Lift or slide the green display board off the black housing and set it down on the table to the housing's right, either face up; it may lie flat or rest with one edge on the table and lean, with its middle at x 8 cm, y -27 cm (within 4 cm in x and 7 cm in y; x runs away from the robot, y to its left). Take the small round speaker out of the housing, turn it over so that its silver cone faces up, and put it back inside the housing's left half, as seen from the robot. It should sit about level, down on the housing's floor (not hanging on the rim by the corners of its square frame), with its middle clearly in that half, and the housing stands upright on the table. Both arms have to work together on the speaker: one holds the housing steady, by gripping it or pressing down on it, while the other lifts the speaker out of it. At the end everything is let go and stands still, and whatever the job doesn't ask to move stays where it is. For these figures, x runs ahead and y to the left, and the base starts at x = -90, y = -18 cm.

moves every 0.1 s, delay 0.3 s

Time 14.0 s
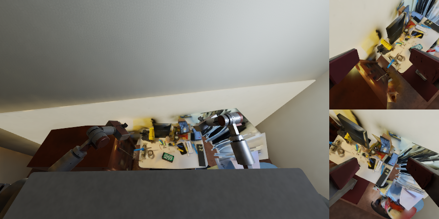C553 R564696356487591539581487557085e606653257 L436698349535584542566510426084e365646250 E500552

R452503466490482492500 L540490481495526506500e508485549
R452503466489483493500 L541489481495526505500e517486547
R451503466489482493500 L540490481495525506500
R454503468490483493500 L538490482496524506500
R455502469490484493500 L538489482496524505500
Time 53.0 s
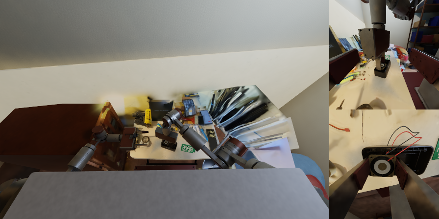C553 R504713330499600499594500465041e568639279 L472681325600501501501499400083e385653249 E500552

R500506500e505499506
R499505500e506499507
R500506501
R501505500
R500504500
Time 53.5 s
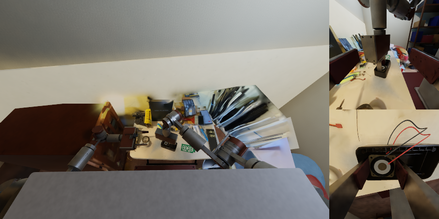C553 R504716329499600499594500465041e569639280 L472681325600501501501499400083e385653249 E500552

R500503500
hold
hold
hold
R500500500500501500514
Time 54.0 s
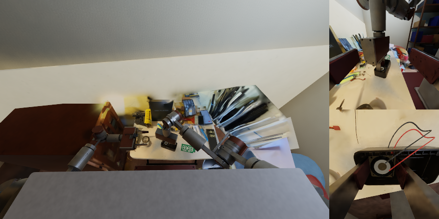C553 R504718330500600499594500465041e569639281 L472681325600501501501499400083e385653249 E500552

hold
R500500500500500500496
R500500500500500500491
hold
hold
hold
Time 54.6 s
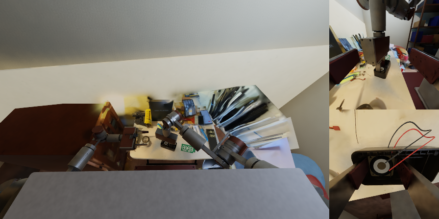C553 R504718330500600499593500464047e569639281 L472681325600501501501499400083e385653249 E500552

hold
R500496500
R501492500
R502483500
R502475500
R506464501500500500522
R511456501500500500522
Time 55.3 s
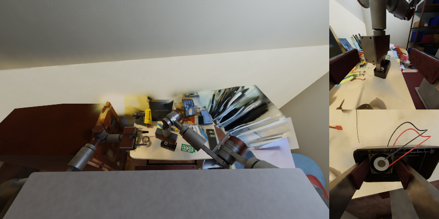C553 R504714329500600499594500465046e570639282 L472681325600501501501499400083e385653249 E500552

R511466501500500500523e514498512
R510478501500500500516e513498511
R506490500500500500505
R501497500
hold
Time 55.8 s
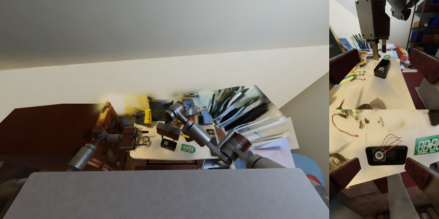C553 R508697330499600499594500465082e574638285 L472681325600501501501499400083e385653249 E500552

hold
hold
hold
hold
hold
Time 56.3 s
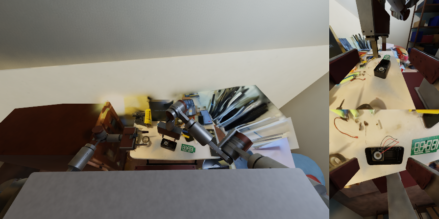C553 R509696330499600499594500465084e575638286 L472681325600501501501499400083e385653249 E500552

hold
hold
hold
hold
hold
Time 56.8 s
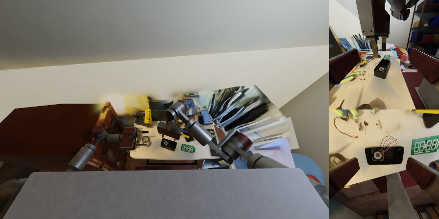C553 R509696330499600499594500465084e575638286 L472681325600501501501499400083e385653249 E500552

hold
hold
hold
hold
hold
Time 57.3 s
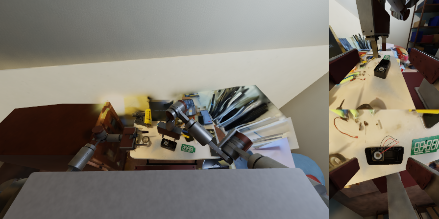C553 R509696330499600499593500465084e575638286 L472681325600501501501499400083e385653249 E500552

done
